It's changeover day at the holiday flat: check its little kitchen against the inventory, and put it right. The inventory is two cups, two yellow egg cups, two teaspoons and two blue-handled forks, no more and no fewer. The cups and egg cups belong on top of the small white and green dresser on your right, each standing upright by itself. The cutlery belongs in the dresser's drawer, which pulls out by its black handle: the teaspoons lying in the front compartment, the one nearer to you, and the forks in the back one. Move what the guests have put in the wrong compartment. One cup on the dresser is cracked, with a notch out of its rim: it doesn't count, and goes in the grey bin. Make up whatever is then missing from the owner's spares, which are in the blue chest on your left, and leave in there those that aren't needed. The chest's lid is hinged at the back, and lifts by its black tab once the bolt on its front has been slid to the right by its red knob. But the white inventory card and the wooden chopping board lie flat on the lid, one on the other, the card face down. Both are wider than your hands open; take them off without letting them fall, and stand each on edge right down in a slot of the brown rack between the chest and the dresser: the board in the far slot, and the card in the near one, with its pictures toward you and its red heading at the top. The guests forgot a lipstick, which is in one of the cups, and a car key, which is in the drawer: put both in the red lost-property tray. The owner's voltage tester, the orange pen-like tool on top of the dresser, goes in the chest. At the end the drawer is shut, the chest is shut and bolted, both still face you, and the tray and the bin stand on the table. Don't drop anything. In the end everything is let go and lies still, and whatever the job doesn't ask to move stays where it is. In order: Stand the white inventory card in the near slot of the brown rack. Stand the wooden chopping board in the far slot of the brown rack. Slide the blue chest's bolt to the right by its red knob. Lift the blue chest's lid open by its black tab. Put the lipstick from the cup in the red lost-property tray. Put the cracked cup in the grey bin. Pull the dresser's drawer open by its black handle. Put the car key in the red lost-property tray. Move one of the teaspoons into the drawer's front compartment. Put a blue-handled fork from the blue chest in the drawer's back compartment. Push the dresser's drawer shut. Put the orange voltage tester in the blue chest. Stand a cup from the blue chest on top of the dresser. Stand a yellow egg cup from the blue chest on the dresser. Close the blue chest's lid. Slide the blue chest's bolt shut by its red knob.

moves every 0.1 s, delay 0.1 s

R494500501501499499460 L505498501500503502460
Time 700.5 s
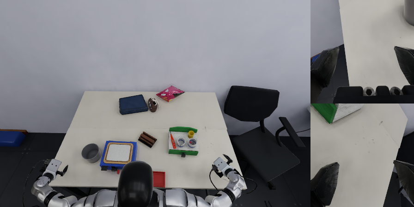C549 R597732341488556582566443549084e567699278 L365729335495554584589541479084e408700277

R489500503501497498460 L509496503501506504460
R472498509504493496460 L522489508503514509460
R461496513506491494474 L532483512505520512474
R442496517507487491486 L548479516506529518486
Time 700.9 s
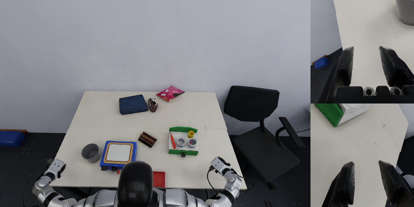C549 R592732342486556582562440551033e567700275 L369728335500555583583547470034e408700274

R431492522510484489500 L559476520507534523500
R422493523511482488500 L567479520507538527500
R420494521511482487500 L571482520507539528500
R421490516511482488500 L572486520506540529500
